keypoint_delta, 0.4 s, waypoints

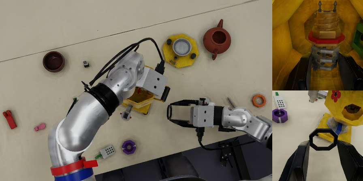R 101 759 106, -91 39 13, 4 -22 98, 38. L -15 734 180, 0 100 0, -36 0 -93, 33. Camera 833, 0 98 21, 100 0 0

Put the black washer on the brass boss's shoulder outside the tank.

R499523494492403597502426521 L500500500513501530489501469
